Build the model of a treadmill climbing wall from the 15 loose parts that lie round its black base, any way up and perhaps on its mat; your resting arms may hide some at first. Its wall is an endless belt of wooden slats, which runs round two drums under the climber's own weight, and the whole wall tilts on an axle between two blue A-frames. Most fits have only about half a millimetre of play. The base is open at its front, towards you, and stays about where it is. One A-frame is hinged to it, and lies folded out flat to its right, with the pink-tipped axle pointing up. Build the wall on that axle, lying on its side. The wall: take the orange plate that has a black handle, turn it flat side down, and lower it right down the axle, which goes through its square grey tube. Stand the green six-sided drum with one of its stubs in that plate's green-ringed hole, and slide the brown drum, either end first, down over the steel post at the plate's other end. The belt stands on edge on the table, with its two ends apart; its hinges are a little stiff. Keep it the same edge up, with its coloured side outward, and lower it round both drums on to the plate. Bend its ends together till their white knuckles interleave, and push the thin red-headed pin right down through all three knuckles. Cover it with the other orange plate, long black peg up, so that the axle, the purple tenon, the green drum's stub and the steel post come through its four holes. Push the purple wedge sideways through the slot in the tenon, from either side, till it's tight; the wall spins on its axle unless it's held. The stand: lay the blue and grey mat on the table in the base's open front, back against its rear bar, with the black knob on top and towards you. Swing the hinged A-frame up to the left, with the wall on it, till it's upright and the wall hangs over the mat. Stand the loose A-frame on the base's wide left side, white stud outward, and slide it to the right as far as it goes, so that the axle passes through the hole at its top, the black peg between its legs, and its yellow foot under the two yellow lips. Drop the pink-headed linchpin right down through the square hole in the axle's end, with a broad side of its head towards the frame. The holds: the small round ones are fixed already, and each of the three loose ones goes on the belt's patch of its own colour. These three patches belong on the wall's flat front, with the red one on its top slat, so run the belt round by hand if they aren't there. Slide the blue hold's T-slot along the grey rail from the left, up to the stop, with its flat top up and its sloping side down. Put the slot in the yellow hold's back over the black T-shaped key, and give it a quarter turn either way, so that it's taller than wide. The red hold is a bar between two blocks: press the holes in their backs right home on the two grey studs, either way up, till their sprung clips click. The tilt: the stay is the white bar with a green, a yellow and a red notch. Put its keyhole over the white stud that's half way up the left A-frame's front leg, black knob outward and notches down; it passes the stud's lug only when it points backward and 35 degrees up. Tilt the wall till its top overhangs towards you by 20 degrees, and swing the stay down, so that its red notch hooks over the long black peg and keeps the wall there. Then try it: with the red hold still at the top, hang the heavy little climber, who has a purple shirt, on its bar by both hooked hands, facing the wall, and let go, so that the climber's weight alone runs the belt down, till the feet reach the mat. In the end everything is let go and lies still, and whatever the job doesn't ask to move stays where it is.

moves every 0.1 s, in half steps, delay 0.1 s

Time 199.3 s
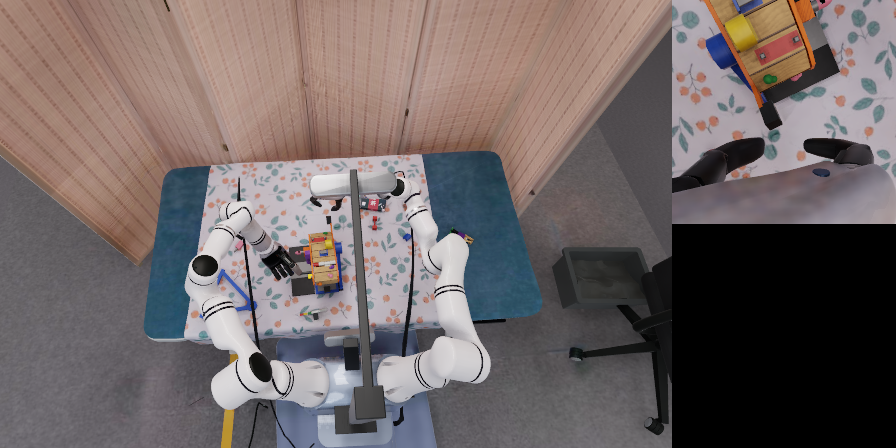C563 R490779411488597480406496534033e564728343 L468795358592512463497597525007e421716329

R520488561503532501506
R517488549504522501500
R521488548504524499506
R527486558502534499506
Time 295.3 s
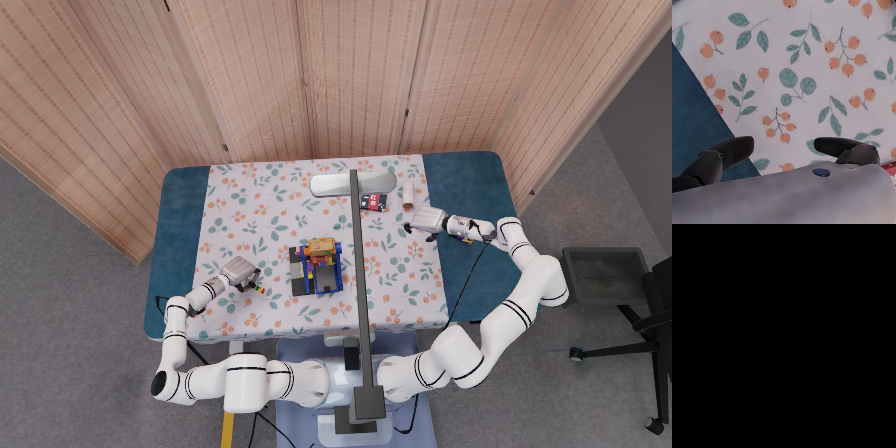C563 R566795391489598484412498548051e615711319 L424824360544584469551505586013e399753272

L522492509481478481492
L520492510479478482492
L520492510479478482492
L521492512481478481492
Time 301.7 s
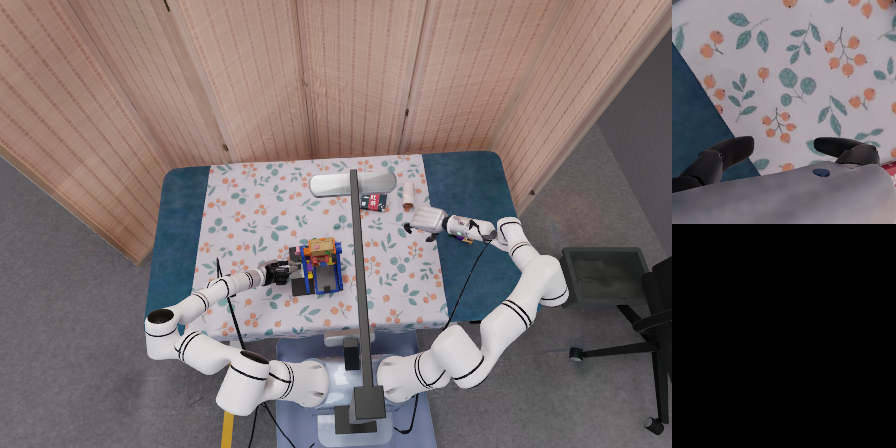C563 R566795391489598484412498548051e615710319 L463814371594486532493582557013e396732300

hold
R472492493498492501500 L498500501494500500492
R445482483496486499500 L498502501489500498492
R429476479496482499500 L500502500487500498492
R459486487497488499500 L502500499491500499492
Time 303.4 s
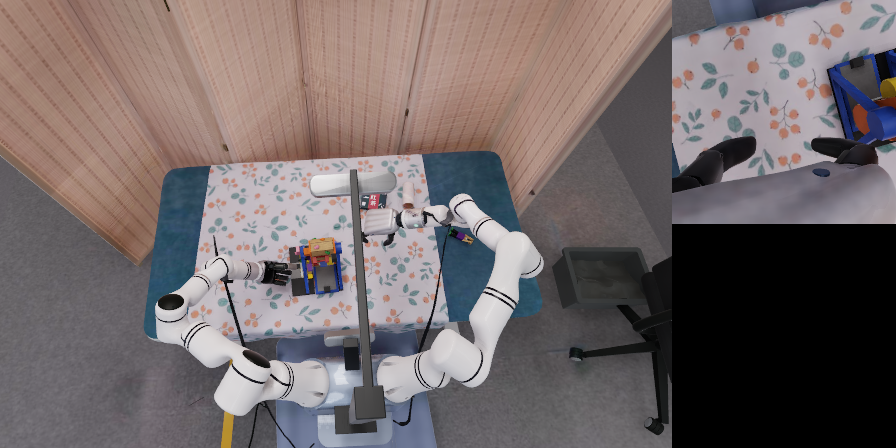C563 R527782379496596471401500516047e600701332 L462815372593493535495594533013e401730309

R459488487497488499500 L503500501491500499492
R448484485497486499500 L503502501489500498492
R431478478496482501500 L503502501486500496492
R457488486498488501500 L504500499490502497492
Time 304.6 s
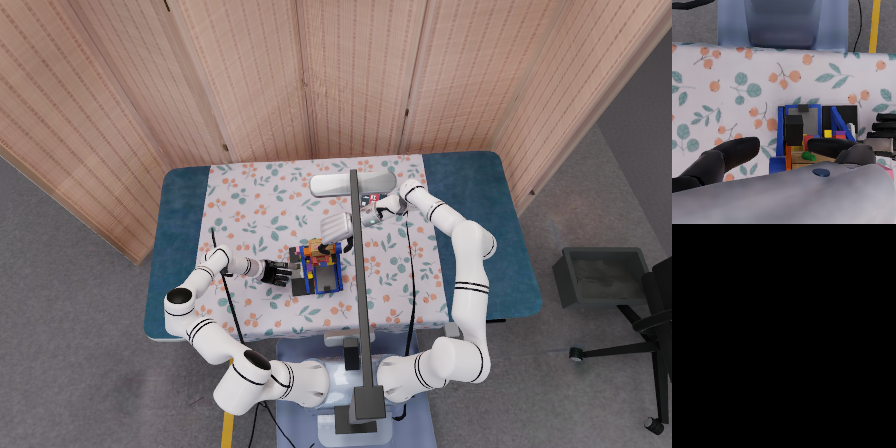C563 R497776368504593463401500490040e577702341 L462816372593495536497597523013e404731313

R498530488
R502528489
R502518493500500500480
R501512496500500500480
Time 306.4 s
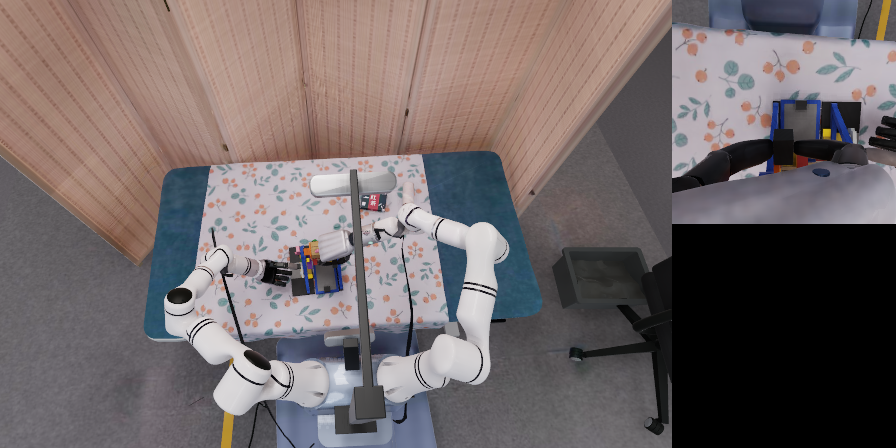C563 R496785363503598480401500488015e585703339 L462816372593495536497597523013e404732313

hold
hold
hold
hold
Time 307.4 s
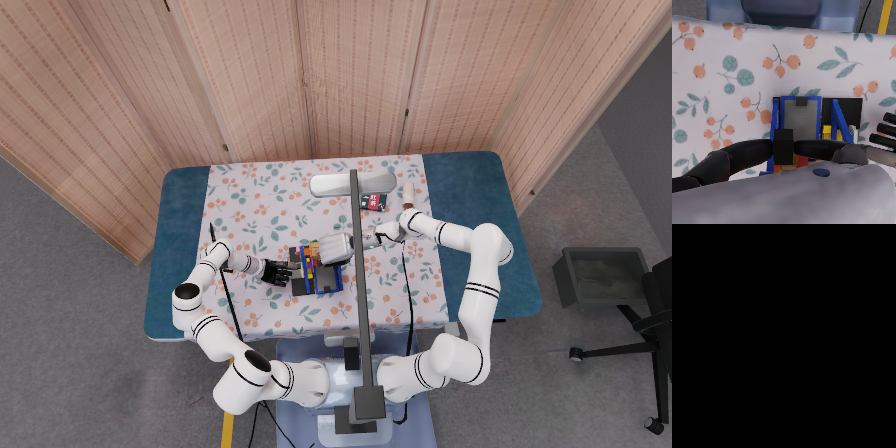C563 R496785362502599483401500488015e587703339 L462817372593497536498599514013e408733317

L500500500496500499508
L496500499500498500520
L494500500500498500517
R501500502 L489500504501498502510
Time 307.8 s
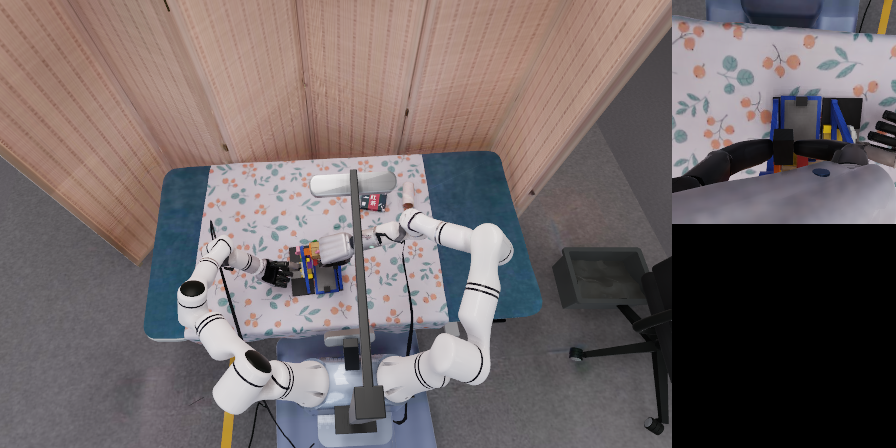C563 R496785362502599483401500488015e587703339 L463816371593497535499599510022e410734319

R501500502497500499490 L489500506
R499498503 L493500505
L494502506
R501498502497500499490 L492502507
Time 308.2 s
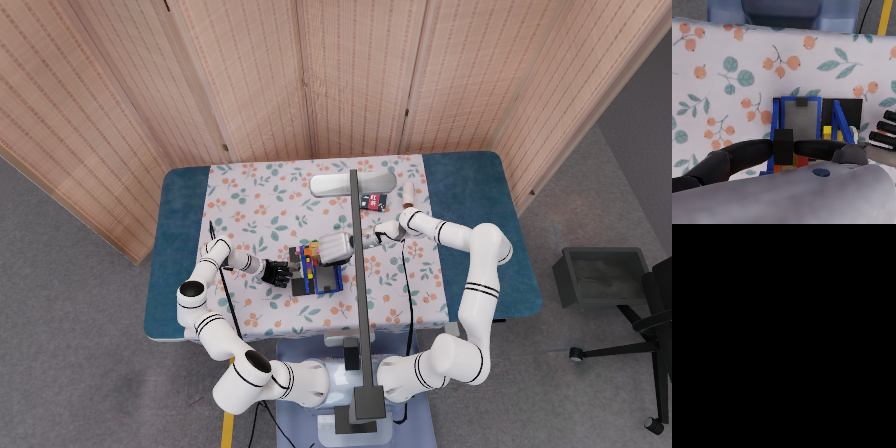C563 R496785362503598482401500488015e586703339 L463816371593497535499599510026e410734318

R501498502496500499490 L493502505
hold
hold
hold
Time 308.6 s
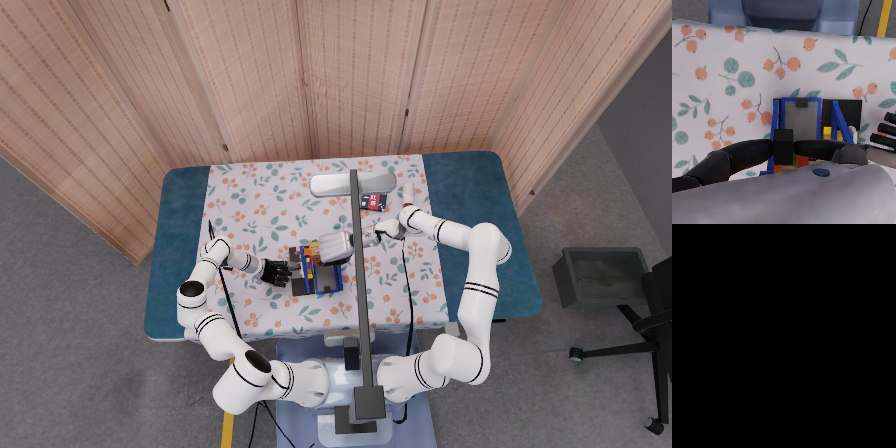C563 R496785363503598481401500488015e586703339 L462817372593498536498599511026e410734318

hold
hold
hold
R500500500500500500514 L485500495
L473500489
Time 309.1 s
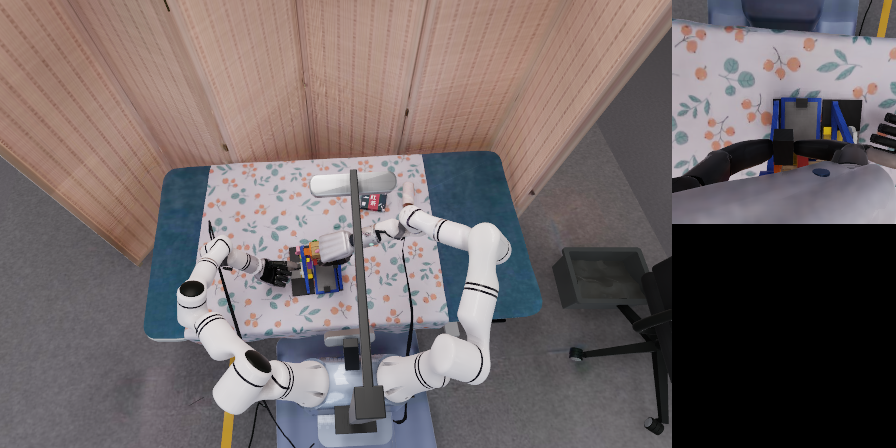C563 R496785363503598481401500488015e586703339 L462817372593498536498599511026e410734318

R500498500500500500515 L455500482
R498494501500500500509 L448500480
R498474505500500500506 L466500489
R498458507 L492498496
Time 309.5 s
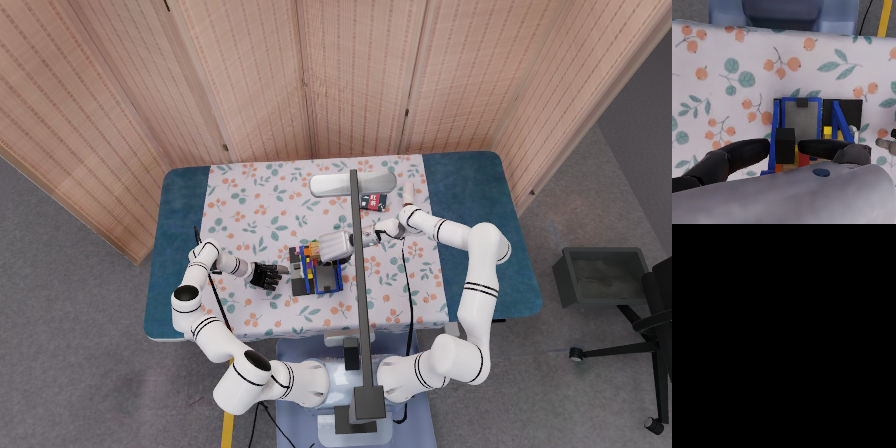C563 R496784363503598480401501488023e586702339 L453817369593499536497599511026e407734316

R516456515501510502500 L504496499
R533464522499518503500 L504498499
R552494526497528503500
R559516523498532505500
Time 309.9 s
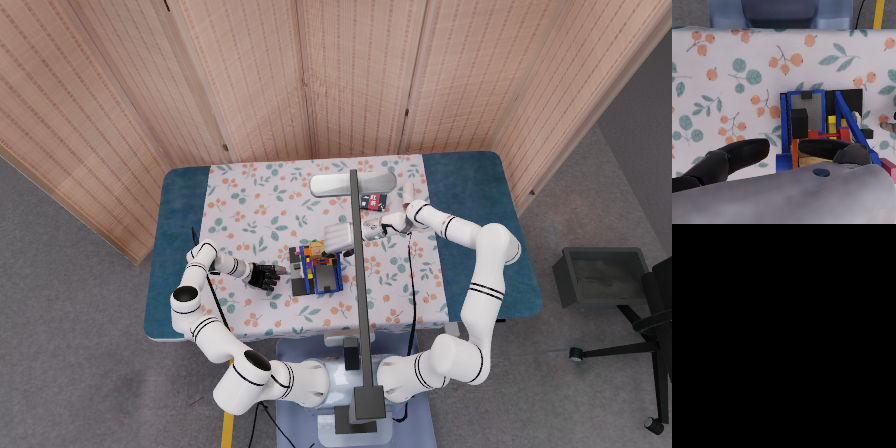C563 R501777367500598480400500497024e589697336 L452817368593499536497599511026e407734315

R550520514497524503500
R546518515497524503506
R551520518498528505506
R546520515499524503500
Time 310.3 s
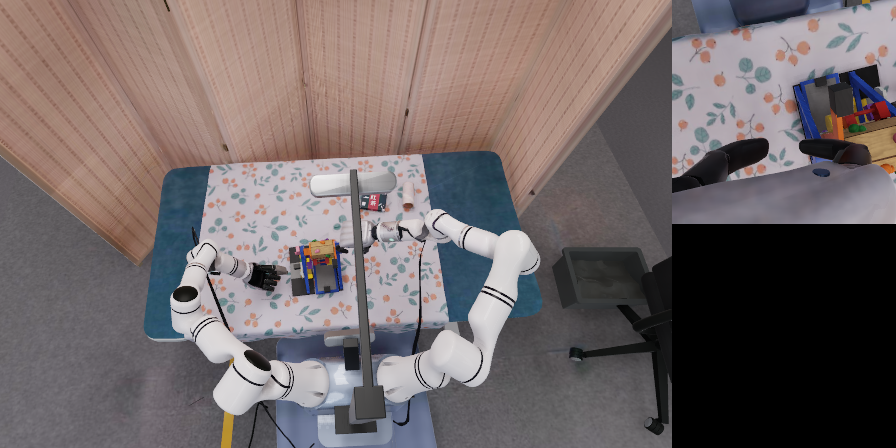C563 R512782371494598479401497517026e599700331 L453817368593498536498599511026e407734315

R545520514497526503500
R553522517498530505500
R548520515497524503500
R543518514498524505505
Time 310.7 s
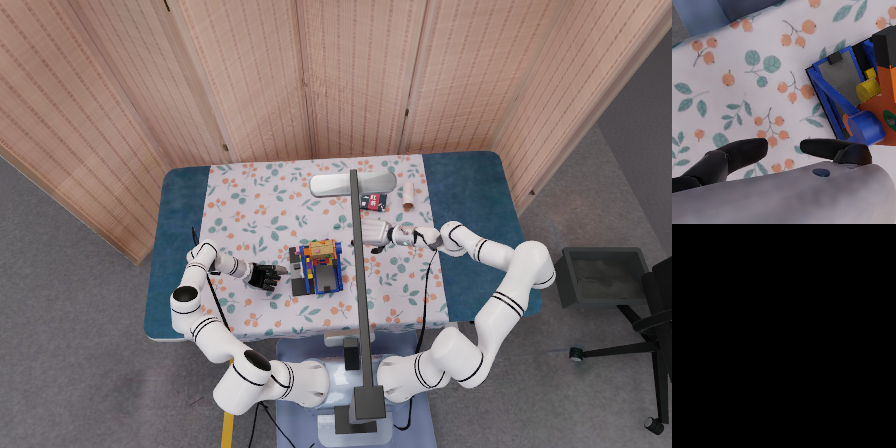C563 R523787375488597480407496536027e608705325 L453817368593498536498599511026e407734315

R548520517498528505505
R545520514497526503500
R543518514498524505500
R551522518498528505500
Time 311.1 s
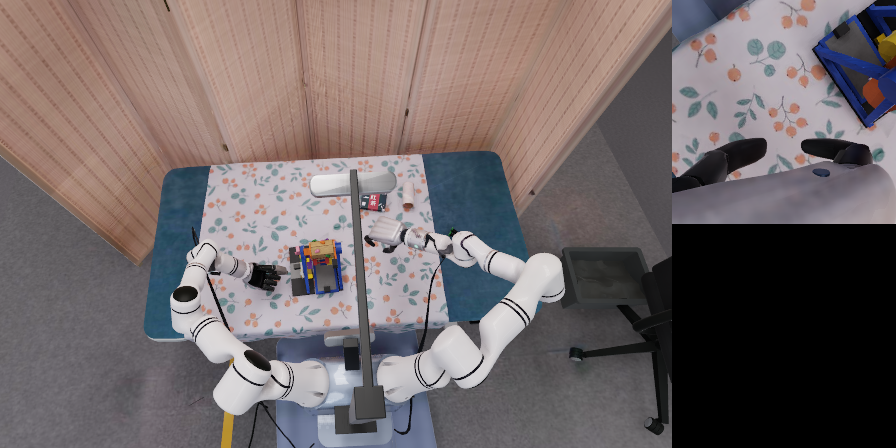C563 R532791378482597481415495552029e615710320 L453817368593498536498599511026e407734315

R544522516497524503500
R541520515498524505505
R551522518498528505505
R546520515499526503500
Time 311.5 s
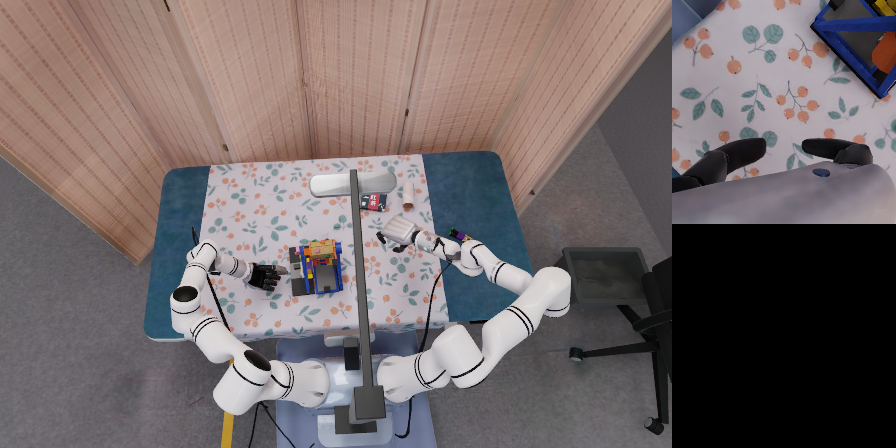C563 R543796382476596483426494567030e619717313 L453817368593498536498599511026e407734315

R542518517499524503500
R549522519498528505500
R547520517499524503500
R547520517499526504505
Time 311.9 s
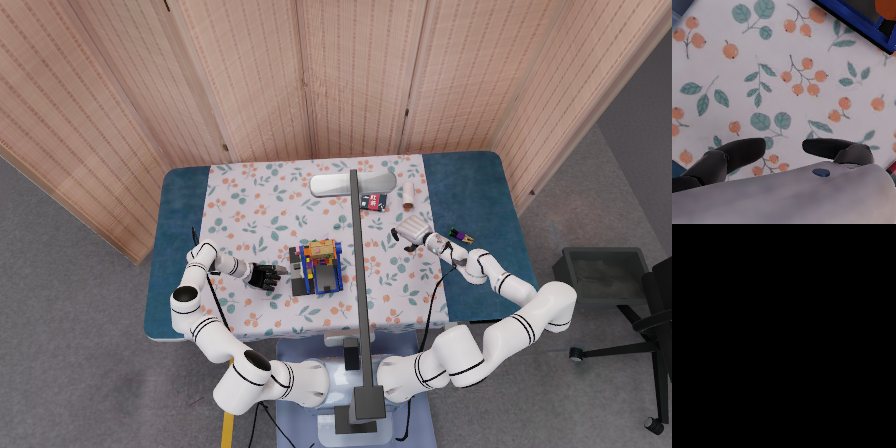C563 R553800386472595487440494580031e622724307 L453817368593498536498599511026e407734315

R552520520498530505505
R547520517497524503500
R545518518499524503505e499542473
R552522522499530504500e495554468
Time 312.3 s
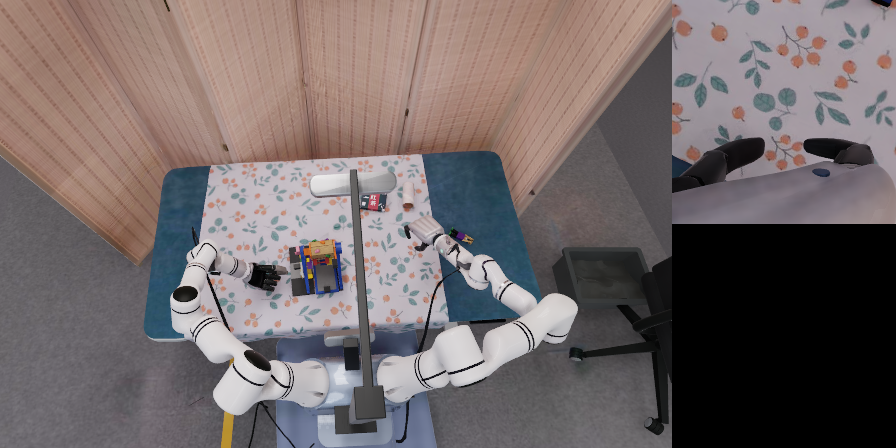C563 R563805389469595491455494589033e623731302 L453817368593498536498599511026e407734315

R544520516496528508500
R545520518499524504500
R552522522499528504500
R548520517497526503500
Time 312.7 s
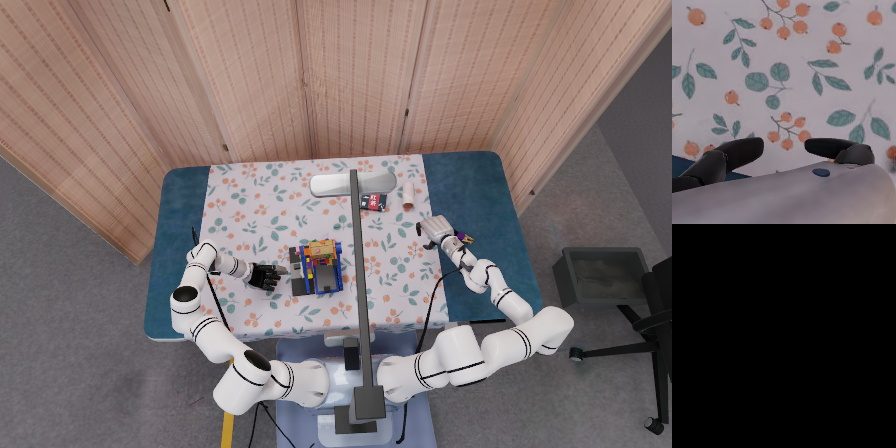C563 R573809393465593496473494596034e622740298 L453817368593498536498599511026e407734315

R547518517499524503505
R553522524499528504505
R548522517498526505500
R547520517499526504505
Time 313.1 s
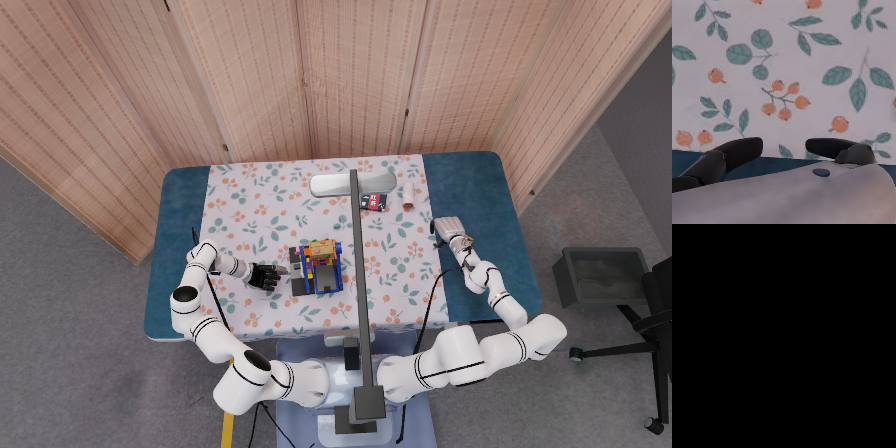C563 R584814397463593502492495600036e619747296 L453817368593498536498599511026e407734315

R553522524499530504500
R547520517497524503500
R545518518499524503500
R551520524499528504500e468542505
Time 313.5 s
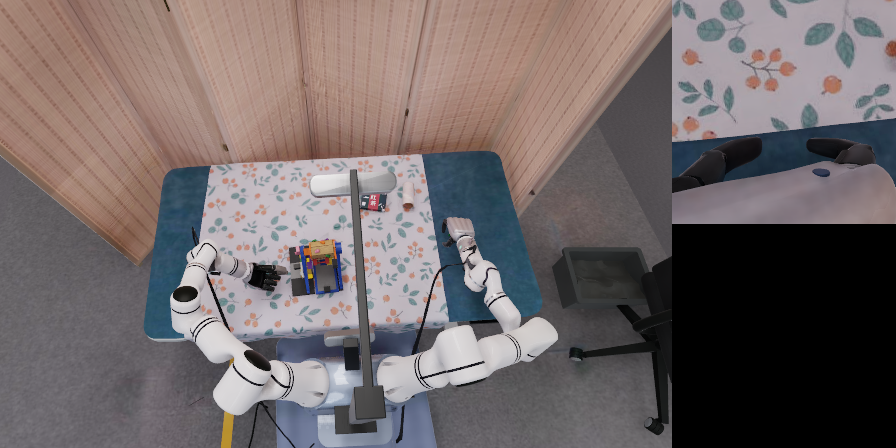C563 R594819400462592507510496599037e616753296 L453817368593498536498599511026e407734315

R545520518497524503500e470534506
R540518518498526507505
R543518521499526504505
R545520518499524503500
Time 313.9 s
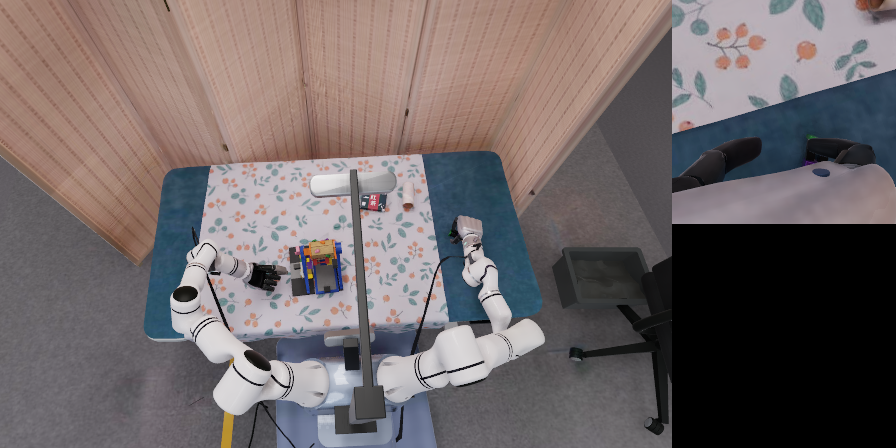C563 R604823404461591513529498596038e610759298 L453817368593498536498599511026e407734315

R521510512501512502500
R516508509501510502500
R521508512501512502500
R523508511499512503500
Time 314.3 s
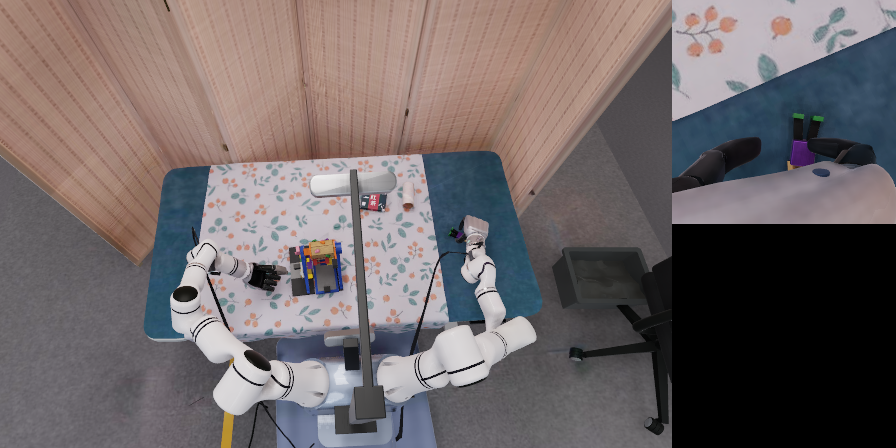C563 R610826406462591517539499592039e607761301 L453817368593498536498599511026e407734315

R518506508499510503500
R513504508501508502500
R511502507500506500500
R511502507500506500500
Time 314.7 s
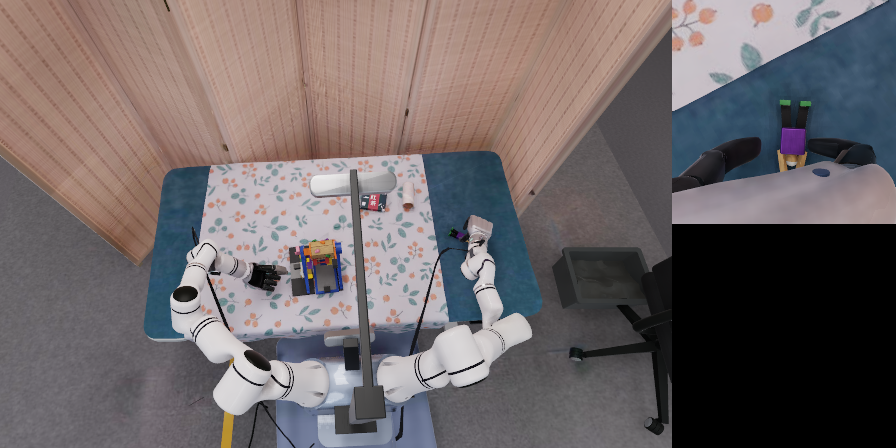C563 R613828408463591519545500589039e605761303 L453817368593498536498599511026e407734315

R511502507501508502500
R511504507501508502500
R504502505
hold
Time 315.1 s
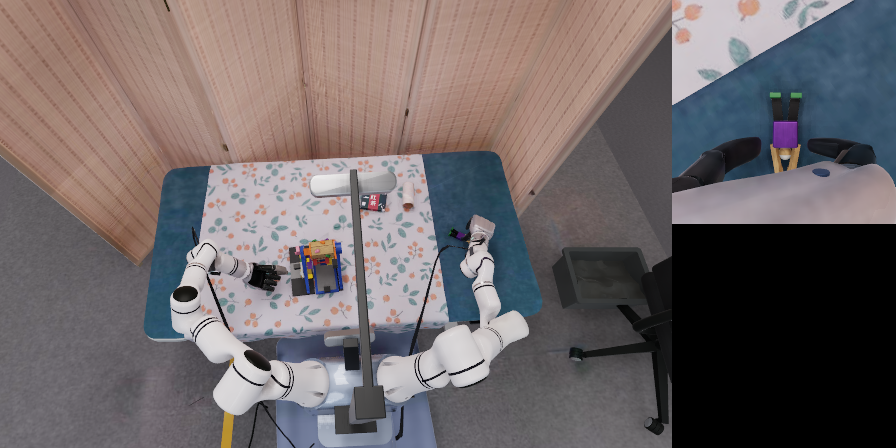C563 R616829408463591520549501587039e603762305 L453817368593498536498599511026e407734315

hold
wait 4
R493516505
R486534507
R481542507
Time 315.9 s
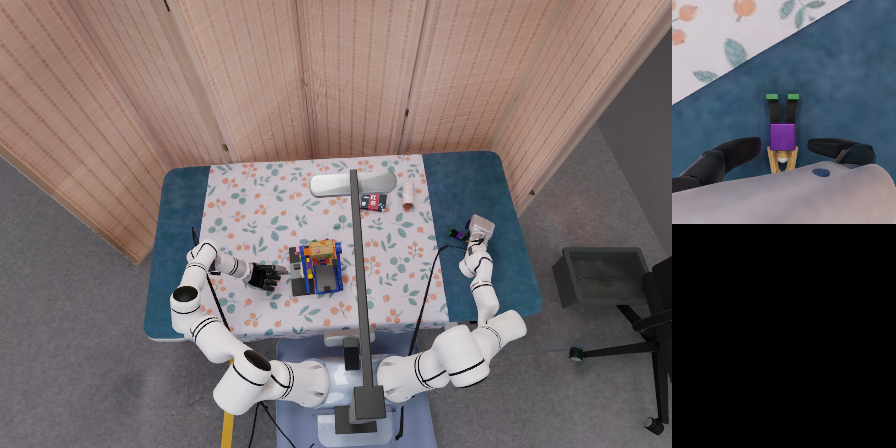C563 R615831409463591521550500587039e602763306 L453817368593498536498599511026e407734315

R482538509
R489524506500498500485
R492514503500498500485
R498504501500500500467
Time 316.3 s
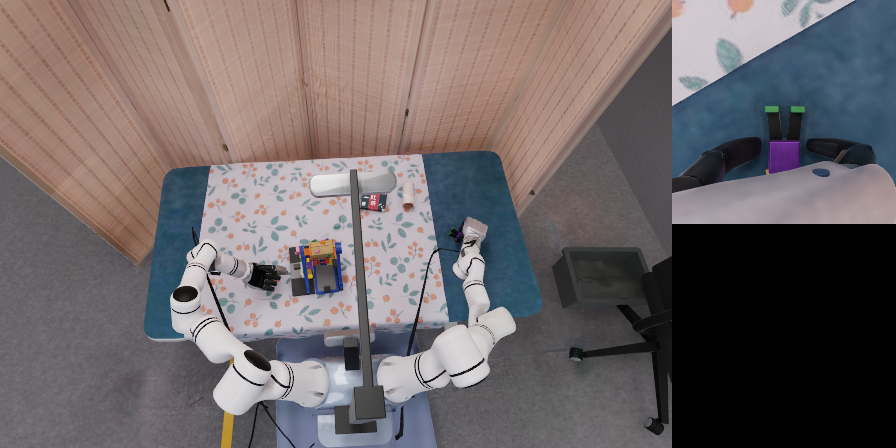C563 R612837411463591521549500587034e597765308 L453817368593498536498599511026e407734315

R498502501500500500473
R500500500500500500480
R500500500500500500480
R500500500500500500480
R500480500
R500460500
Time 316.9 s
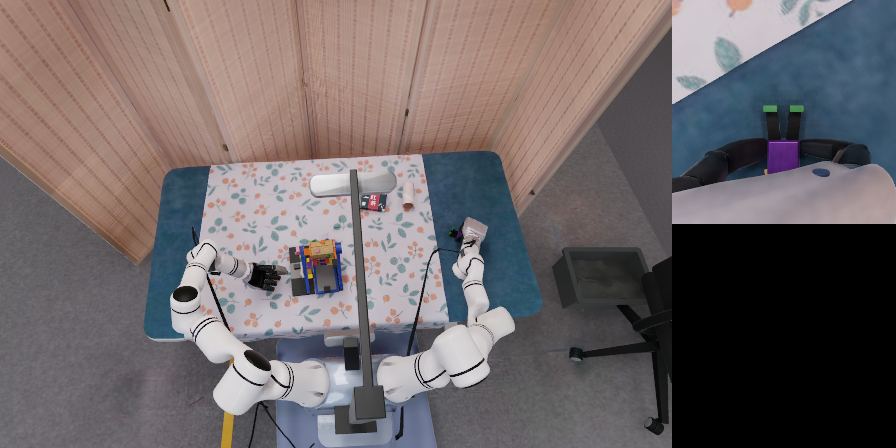C563 R612837411463591520549501587025e597765308 L453817368593498536498599511026e407734315

R503448503
R504448501
R504468501
R503488501
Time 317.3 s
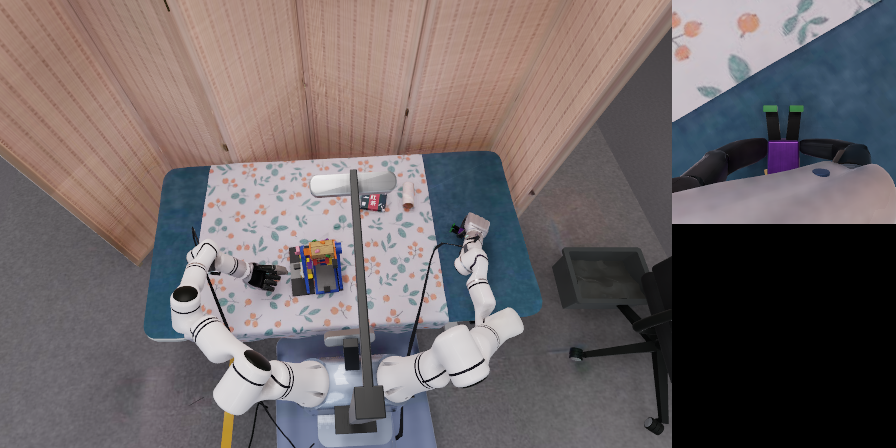C563 R612828411463590521549501587025e601763307 L453817368593498536498599511026e407734315

hold
hold
hold
R490484478 L476490485500500500517
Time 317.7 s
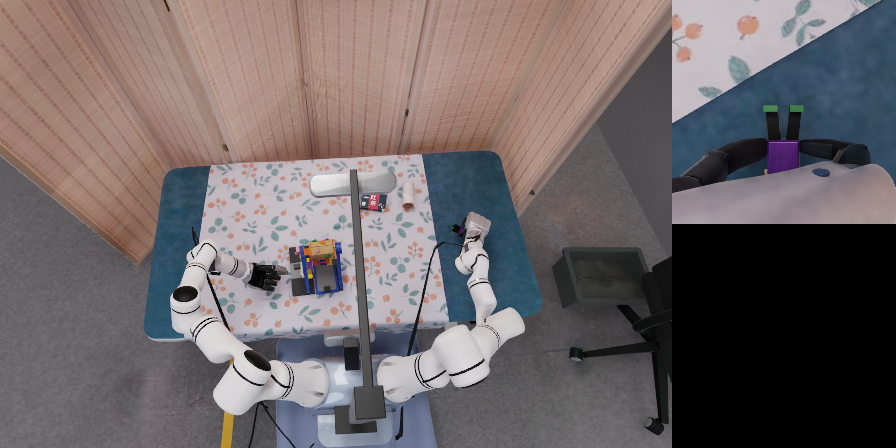C563 R612827411463590521550500587025e602762306 L453817368593498536498599511027e406734315

R480466456 L451480471500500500517
R475460447 L435476466500498500509
R482474466 L458484479
R472482470 L460484478500498500517
